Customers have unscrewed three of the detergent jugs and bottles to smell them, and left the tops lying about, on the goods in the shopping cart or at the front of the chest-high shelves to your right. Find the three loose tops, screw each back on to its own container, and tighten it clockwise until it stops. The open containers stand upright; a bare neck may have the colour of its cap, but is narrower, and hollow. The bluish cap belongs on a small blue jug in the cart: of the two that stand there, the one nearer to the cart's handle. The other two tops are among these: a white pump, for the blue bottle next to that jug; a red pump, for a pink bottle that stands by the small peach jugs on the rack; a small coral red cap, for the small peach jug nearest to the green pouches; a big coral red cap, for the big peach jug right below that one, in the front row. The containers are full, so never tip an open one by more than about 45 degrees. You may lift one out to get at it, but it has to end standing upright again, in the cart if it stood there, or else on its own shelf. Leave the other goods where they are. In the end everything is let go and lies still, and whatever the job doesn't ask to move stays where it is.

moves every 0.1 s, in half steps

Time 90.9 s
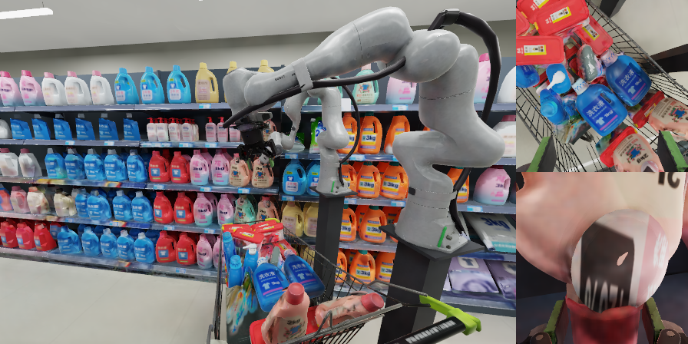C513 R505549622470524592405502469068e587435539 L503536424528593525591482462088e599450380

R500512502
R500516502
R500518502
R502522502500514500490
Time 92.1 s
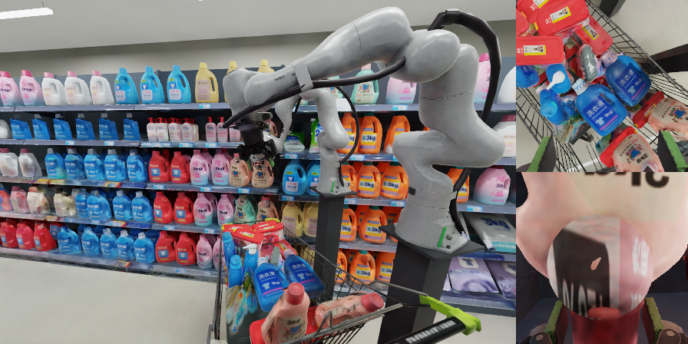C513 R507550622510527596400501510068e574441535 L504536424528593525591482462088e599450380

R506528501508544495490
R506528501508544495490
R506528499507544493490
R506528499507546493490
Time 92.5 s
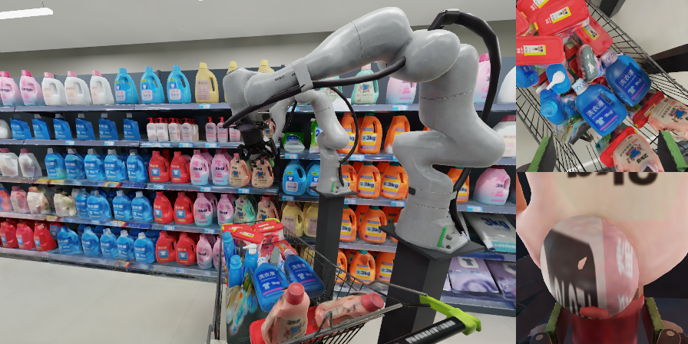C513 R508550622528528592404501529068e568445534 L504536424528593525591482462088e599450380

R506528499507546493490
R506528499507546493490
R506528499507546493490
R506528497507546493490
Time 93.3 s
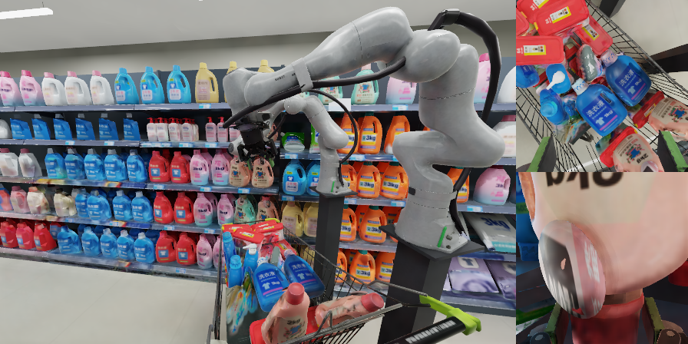C513 R509550621563527573424503565068e553458536 L504536424528593525591482462088e599450380

R502526500506506495490
R502526500506504495490
R502526502506504495490
R500524502506502495490
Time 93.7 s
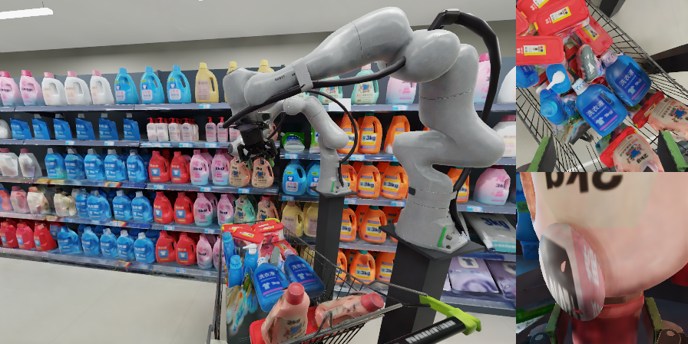C513 R509550621564526572425503566068e552460536 L504536424528593525591482462088e599450380

R500524502
R502524502
R502524502
R502524502
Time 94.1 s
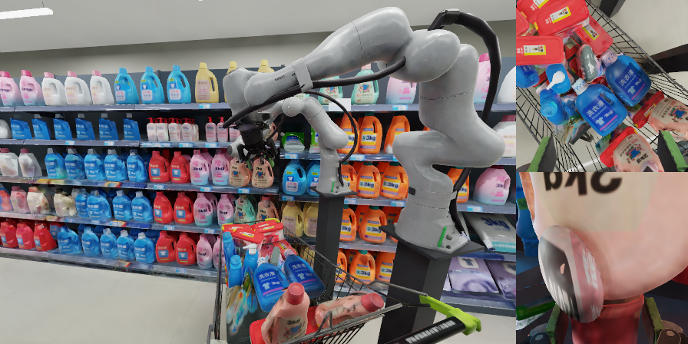C513 R509551621566523572426503567068e551461536 L504536424528593525591482462088e599450380

R502524502
R502524502
R502524502
R502524502
R502524502
R500510502
R500498500
R500498500500498502520
R500498500500498502520
R500498500500498502520
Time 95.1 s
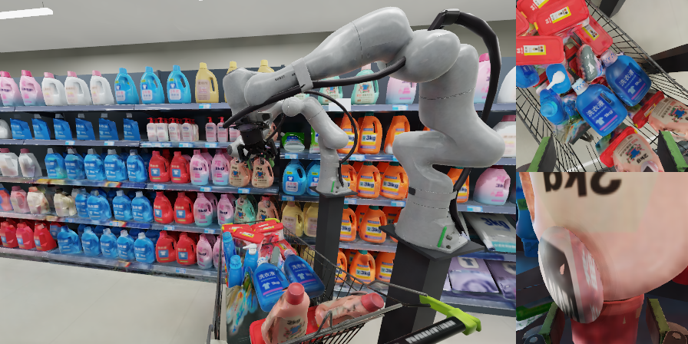C513 R509551621565524572426503567080e551461536 L504536424528593525591482462088e599450380

R500498500500500502513
R502494502
R502492502
R502492502
R502492500
R502494500
R502494500
R502494500
R490490483506492499500
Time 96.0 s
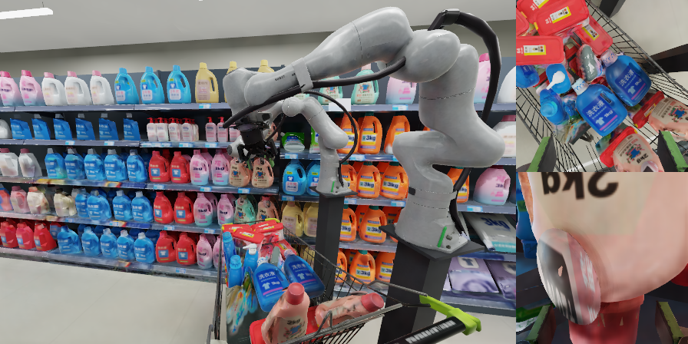C513 R508551621565524572426503567087e551461536 L504536424528593525591482462088e599450380

R479486466510484499500
R469484453514470497500
R467482445516460494500
R488486457516448494500
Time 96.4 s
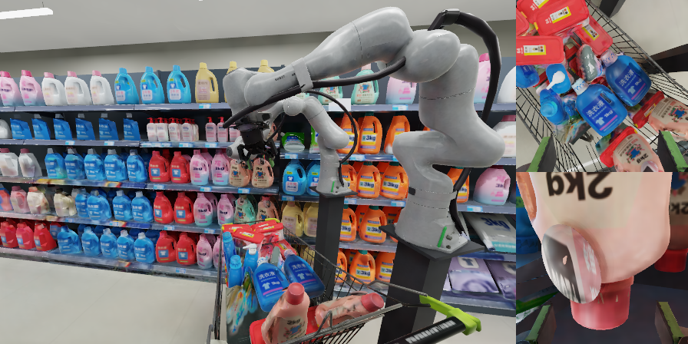C513 R503550616559520578420500560087e551461532 L504536424528593525591482462088e599450380

R507492473512438495500
R525494490508434497500
R537496492504432498500
R541494492504432498500
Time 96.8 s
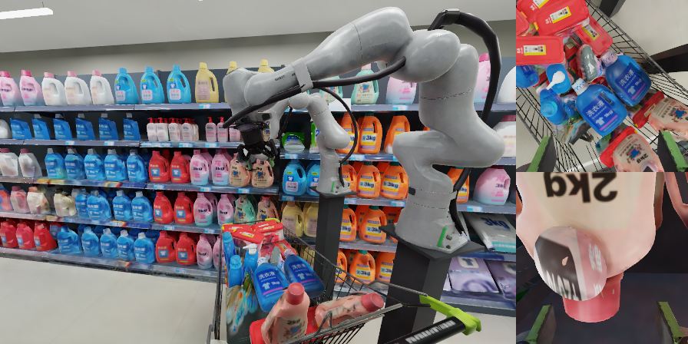C513 R502549614529512595404498529087e559452529 L504536424528593525591482462088e599450380

R541494488502430496500
R539496486502430496500
R539498484502430496500
R532500495502438496500
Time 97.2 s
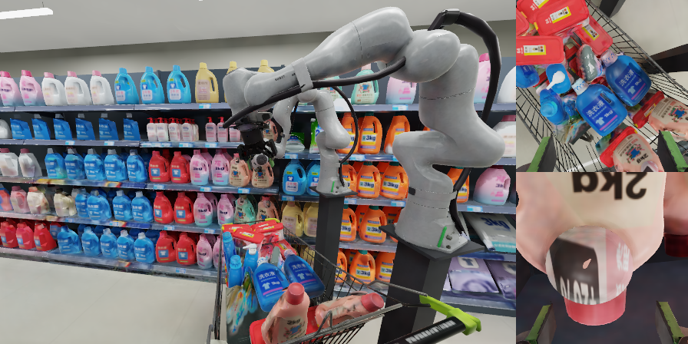C513 R505549615495508600400499495087e570444530 L504536424528593525591482462088e599450380

R525500506502444498500
R510500523500454498500
R500502538500462498500
R495500537500472498500
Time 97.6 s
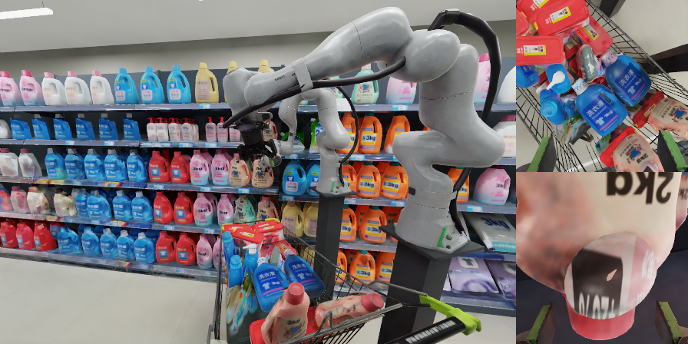C513 R506550619473506596404500472087e576440534 L504536424528593525591482462088e599450380

R495500531500480498500
R497498512498486498500
R498500500498490498500
R499500494498492500500
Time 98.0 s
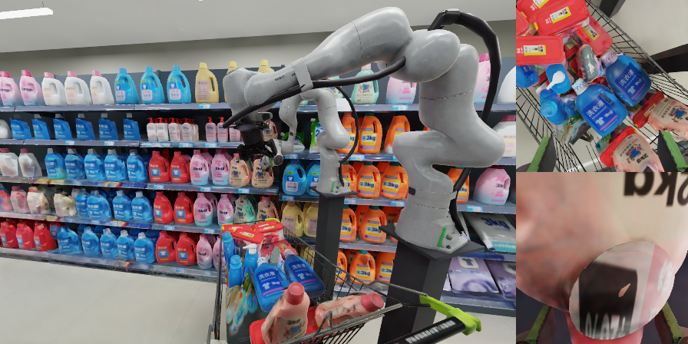C513 R505550623468506595405500468087e576440536 L504536424528593525591482462088e599450380

R499498492498494500500
R501498494500494498500
R501498494500494498500
R501498494
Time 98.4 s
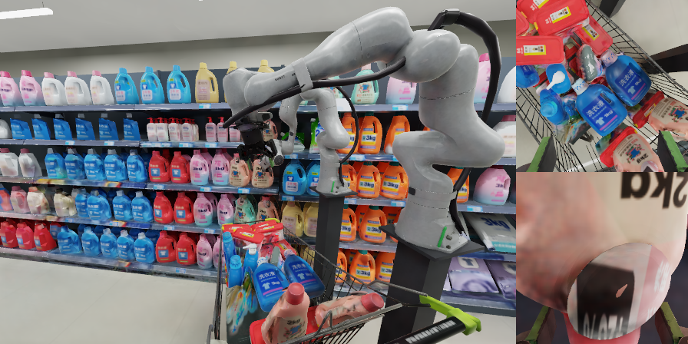C513 R505550622467506594406500467087e576440536 L504536424528593525591482462088e599450380

R504496496
R504494498
R502494500
hold
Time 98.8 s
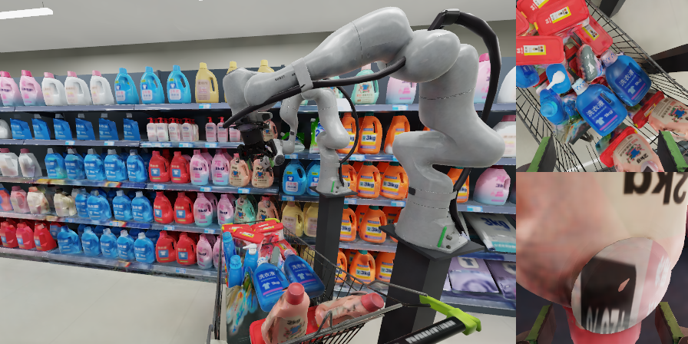C513 R505550622466507594406500466087e577439536 L504536424528593525591482462088e599450380

hold
hold
hold
hold
R498502500500500498460
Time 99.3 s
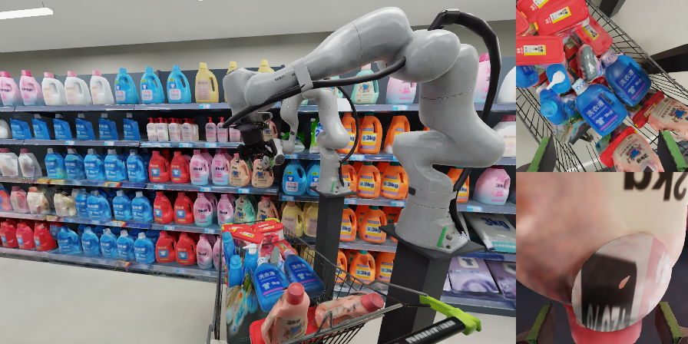C513 R505550622466507594406500466087e578439536 L504536424528593525591482462088e599450380

R498502500500500498460
R498502502500500498460
R498500502502500500460
R500500502502500500460
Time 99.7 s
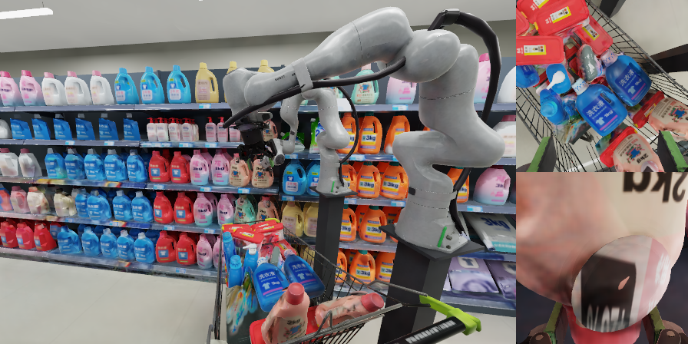C513 R505550622466507594406500466068e578439536 L504536424528593525591482462088e599450380

R500500502502500500460
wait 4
R500506502500512500490
R502512502500524500490
R504518504500536500490
R504524504502544500490
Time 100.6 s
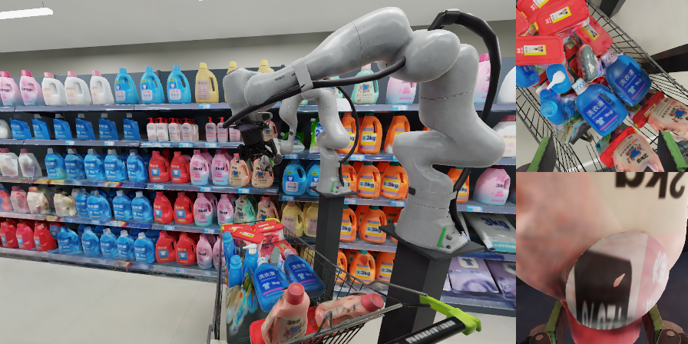C513 R506549622474508596403499474068e576440535 L504536424528593525591482462088e599450380

R504526504502546498490
R504524502504548498490
R504522502504548498490
R504522502502548500490
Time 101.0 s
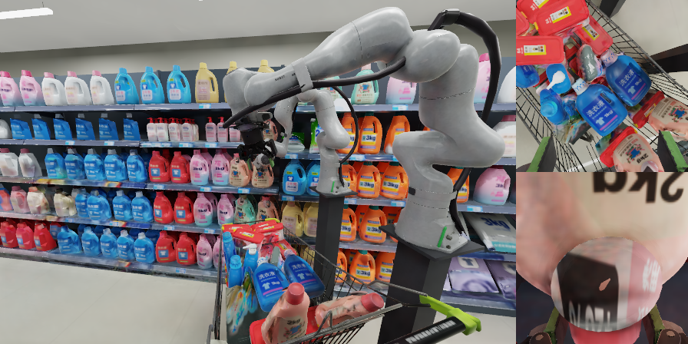C513 R506550622496508600400500496068e570444533 L504536424528593525591482462088e599450380

R504522502502546500490
R504522502502546500490
R504522500502548498490
R504522500502548498490
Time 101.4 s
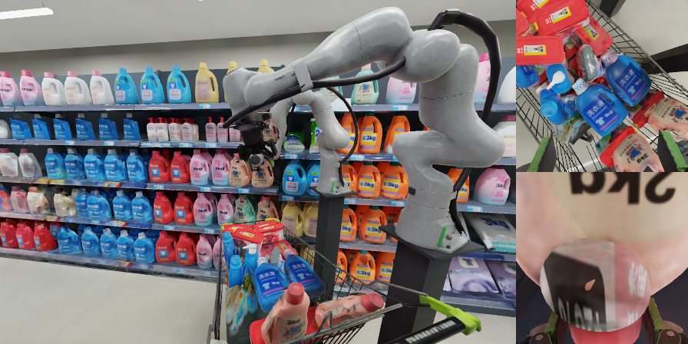C513 R507550622516507598401500516068e563449531 L504536424528593525591482462088e599450380

R504522500502550498490
R504522500500548500490
R504524500500550498490
R504524500500548498490
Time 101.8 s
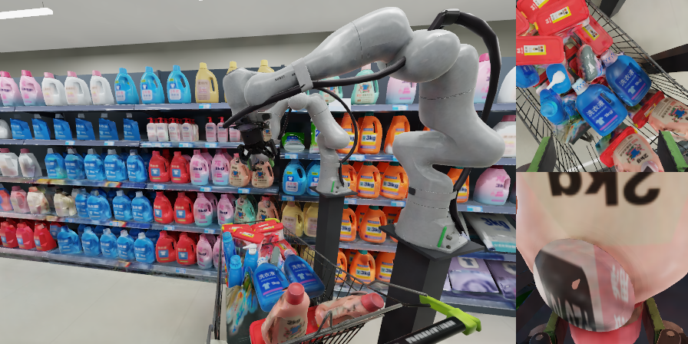C513 R508550622537507593407499537068e557455531 L504536424528593525591482462088e599450380

R504524498500550498490
R504524496500550498490
R503524494500550498490
R505524491500550498490
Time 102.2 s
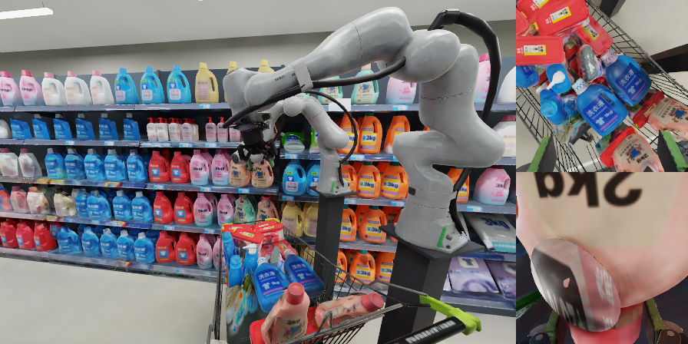C513 R508550622554507584416499554068e551461532 L504536424528593525591482462088e599450380

R503524490498538496490
R503524490498526496490
R503524488498516498490
R503524486496510498490
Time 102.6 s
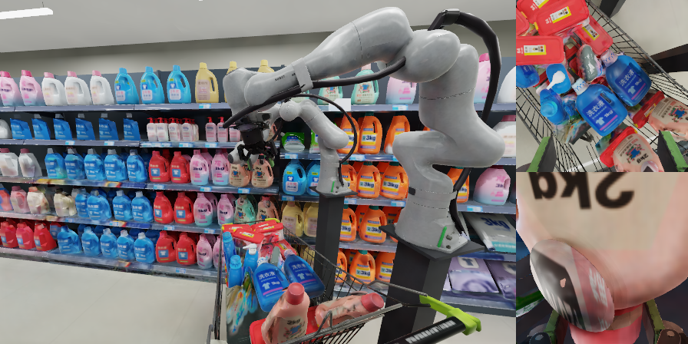C513 R508550623564505577423498564068e546468534 L504536424528593525591482462088e599450380

R503524486496508498490
R503524486496508498490
R503524486496508498490
R503524486496506498490
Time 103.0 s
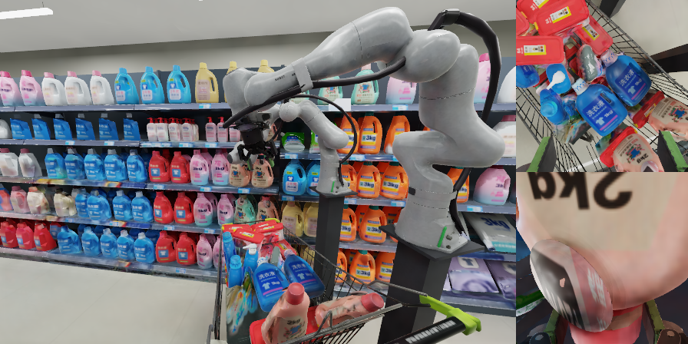C513 R509550623566505575425499566068e546469534 L504536424528593525591482462088e599450380

R503524486494504501490
R503524488
R503524488
R501524488
R501524488
R501512494498500500490
R500498500500500500490
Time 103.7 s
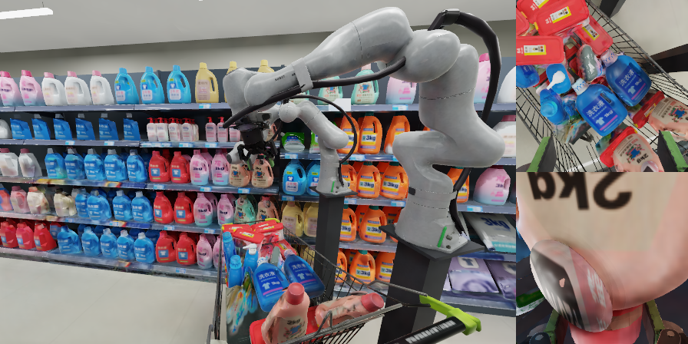C513 R509550623567505574426499567068e545469535 L504536424528593525591482462088e599450380

R500498500500500500519
R500498500500500500519
R500498500500500500519
R498498500500498500514
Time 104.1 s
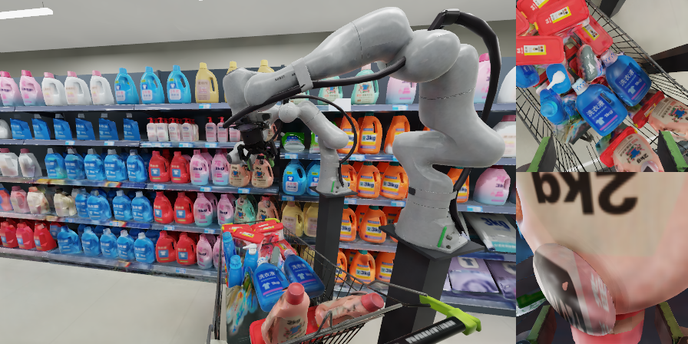C513 R509550623568505573426500568087e545470535 L504536424528593525591482462088e599450380

R496494500
R494494501
R494492501
R496494500
R496494500
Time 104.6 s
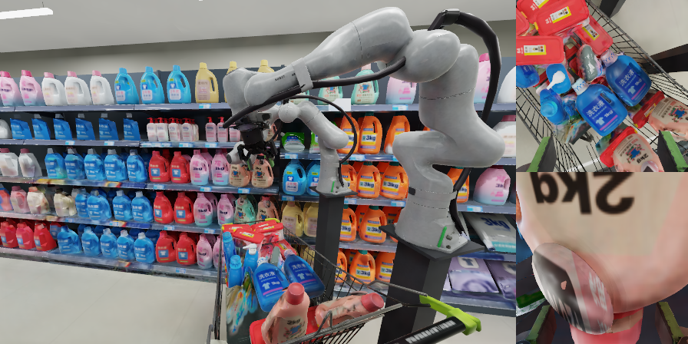C513 R509550623568505574426499568087e545470535 L504536424528593525591482462088e599450380

R498494502
R498494502
R495496494500488500500
R491496489500478500500
R488496481498466500500
R492498477496456502500
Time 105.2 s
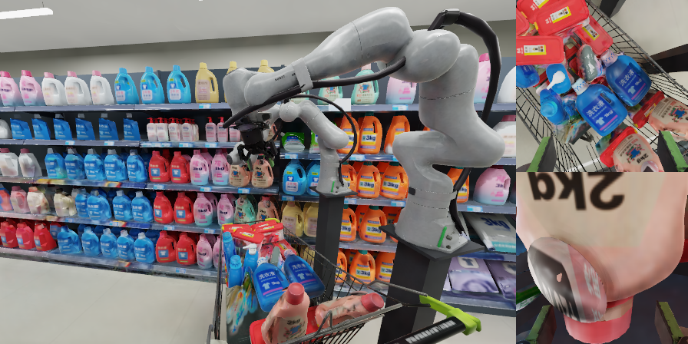C513 R505550621560504580420500560087e546468533 L504536424528593525591482462088e599450380

R500500478494452503500
R508500483494450505500
R520500498494450505500
R527502507494450505500
